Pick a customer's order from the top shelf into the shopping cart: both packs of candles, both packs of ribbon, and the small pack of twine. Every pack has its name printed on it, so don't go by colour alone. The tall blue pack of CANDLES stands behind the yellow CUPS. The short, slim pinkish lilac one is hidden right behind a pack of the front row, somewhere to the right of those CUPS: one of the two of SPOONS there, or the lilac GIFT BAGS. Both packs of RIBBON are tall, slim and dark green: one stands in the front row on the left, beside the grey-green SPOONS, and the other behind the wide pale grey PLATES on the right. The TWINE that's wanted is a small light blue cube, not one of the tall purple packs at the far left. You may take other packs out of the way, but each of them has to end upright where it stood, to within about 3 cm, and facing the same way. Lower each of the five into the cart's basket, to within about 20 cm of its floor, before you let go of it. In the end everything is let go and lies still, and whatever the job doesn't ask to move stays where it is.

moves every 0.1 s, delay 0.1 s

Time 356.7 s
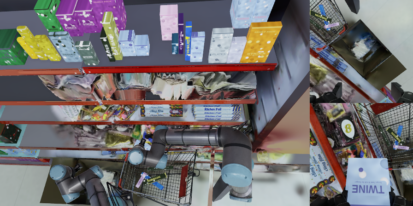C560 R444846364493589546455538419064 L338856329482597519426499433087

R463604507495499491490
R466619507494499490490
R471636506493499489490
R479611505495500491490
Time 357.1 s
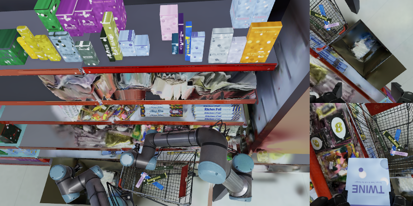C560 R434874366500591541460538417064 L338856329482597519426499433087

R483632504494500489490
R491651502493500488490
R495623501494500490490
R504644499493499489490
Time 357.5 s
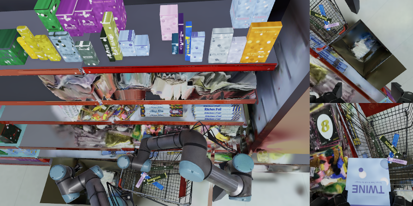C560 R429905367509593536464537414064 L338856329482597519426499433087

R506606499495500492490
R515628497494500491490
R527648494493500489490
R524622495495500491490
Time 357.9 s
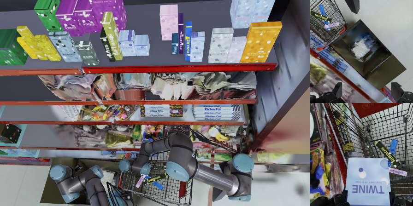C560 R431936366516594531467535412064 L338856329482597519426499433087

R536639492494500490490
R529601494496500493490
R540617491495500492490
R552627488494500491490
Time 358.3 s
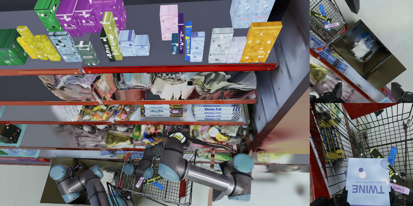C560 R438967364523593527470533411064 L338856329482597519426499433087

R544603490495500493490
R553610487494500492490
R559609485494500492490
R564609483494501492490
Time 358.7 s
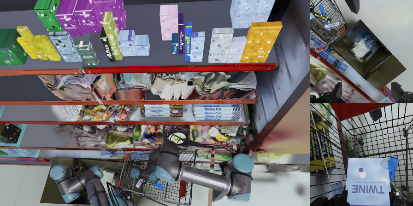C560 R449994361530593523472531409064 L338856329482597519426499433087

R565601483495501492490
R558585485495501493490
R545563489497501495490
R529540493498500497490
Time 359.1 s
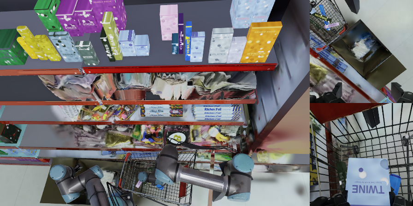C560 R464999356536592518474529408064 L338856329482597519426499433087

R517523496
R508512499
R503505500
R501502501
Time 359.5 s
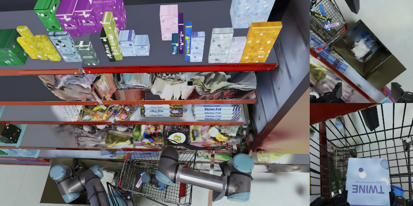C560 R469999355538591517474528407064 L338856329482597519426499433087

hold
hold
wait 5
R495495501500500500524
R491489502500500501524
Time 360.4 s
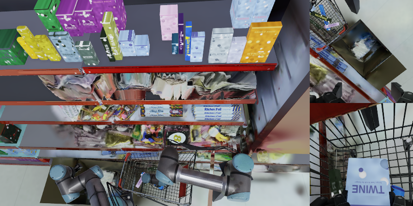C560 R470999355537591517474528407064 L338856329482597519426499433087

R479473505501500502524
R468458509502500504524
R460443511503500504524
R454431513504500505508
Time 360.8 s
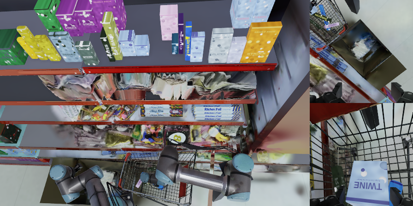C560 R465999356536592517474528408084 L338856329482597519426499433087

R451423513504500506500
R462439510503500505500
R463436509503500505500
R464432509504500505500
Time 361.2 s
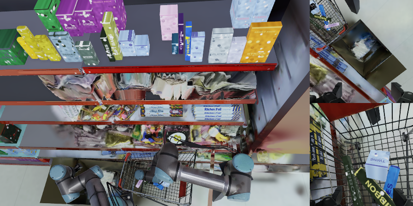C560 R455999360532593520473529408088 L338856329482597519426499433087

R462424510504500505500
R461417510505500506500
R470434507503500505500
R471431507503500505500
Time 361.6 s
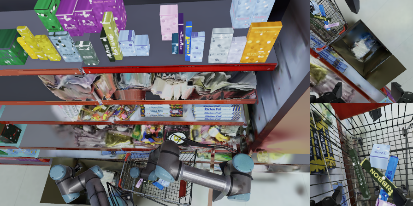C560 R446988362528593523471531409088 L338856329482597519426499433087

R472428506503500505500
R471420507504500506500
R472412507504500506500
R479431505504500505500
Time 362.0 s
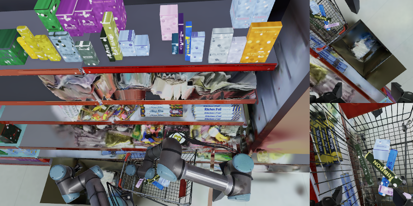C560 R439971365524594526470532410088 L338856329482597519426499433087

R481428504504500505500
R483428504504500505500
R483423504504500506500
R488439502503500505500
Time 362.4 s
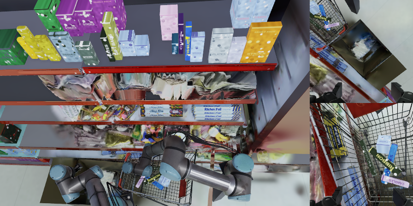C560 R433953366520594529468534411088 L338856329482597519426499433087

R492457501502500503500
R496475500
R498487499
R500493499
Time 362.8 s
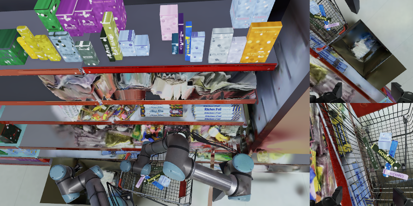C560 R431941367517594531467535412088 L338856329482597519426499433087

R500496499
R500498499
hold
hold
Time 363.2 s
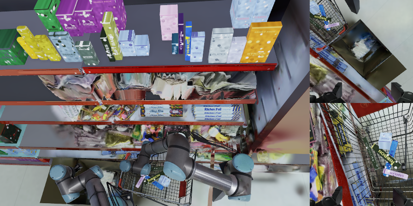C560 R431940367517594531467535412088 L338856329482597519426499433087

hold
hold
hold
hold
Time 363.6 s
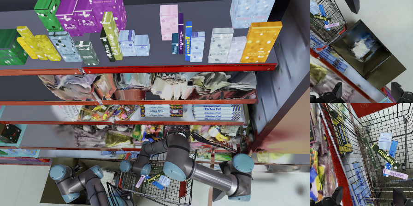C560 R431940367517594531467535412088 L338856329482597519426499433087

hold
hold
hold
hold
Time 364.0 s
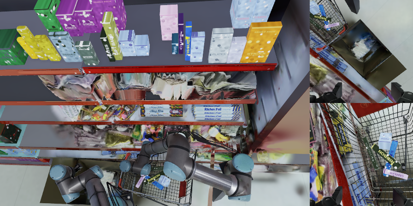C560 R431940367517594531467535412088 L338856329482597519426499433087

hold
hold
hold
hold
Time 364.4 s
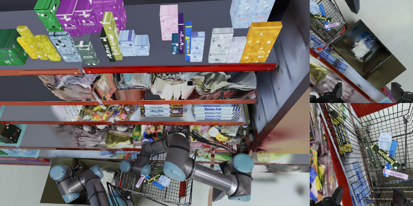C560 R431940367517594531467535412088 L338856329482597519426499433087

done
